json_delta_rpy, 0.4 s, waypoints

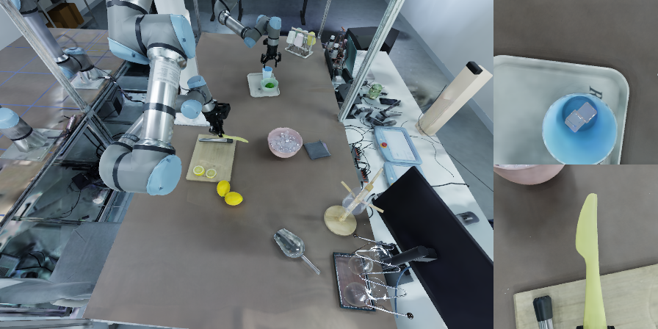R 233 -352 168, 27 -4 -96, -18 -98 -1, 22. L 498 407 116, -2 -3 -100, 95 30 -3, 88. Camera 418 -1145 1008, -3 58 -81, 100 7 1

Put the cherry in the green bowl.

{"right": {"position": {"x": -0.2, "y": -0.1, "z": -0.1}, "rotation": {"roll": -0.1, "pitch": 0.0, "yaw": 0.0}, "grip": 0.00}, "left": {"position": {"x": -18.1, "y": 3.0, "z": -14.2}, "rotation": {"roll": 1.5, "pitch": -1.1, "yaw": -17.8}}}
